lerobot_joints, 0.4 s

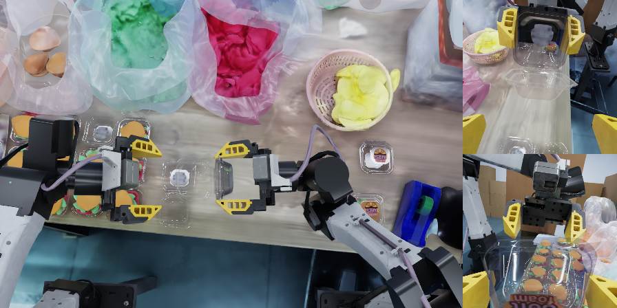R joints 32 93 40 65 -63 4, 240 14 258, -9 99 11, 99 8 12, 72. L joints -6 73 62 -56 66 63, 234 133 257, 7 -92 -38, -100 -8 2, 90. Camera 107 -8 953, 25 1 -97, 3 -100 0
{"right_j1.pos": 31.7, "right_j2.pos": 92.7, "right_j3.pos": 39.7, "right_j4.pos": 65.3, "right_j5.pos": -62.8, "right_j6.pos": 4.1, "right_grip.pos": 77, "left_j1.pos": -6.1, "left_j2.pos": 72.5, "left_j3.pos": 62.3, "left_j4.pos": -56.3, "left_j5.pos": 66.0, "left_j6.pos": 63.4, "left_grip.pos": 96}

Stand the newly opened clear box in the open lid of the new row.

{"right_j1.pos": 31.3, "right_j2.pos": 97.3, "right_j3.pos": 38.2, "right_j4.pos": 78.4, "right_j5.pos": -62.0, "right_j6.pos": 18.4, "right_grip.pos": 75, "left_j1.pos": -6.1, "left_j2.pos": 72.5, "left_j3.pos": 62.3, "left_j4.pos": -56.3, "left_j5.pos": 66.0, "left_j6.pos": 63.4, "left_grip.pos": 96}
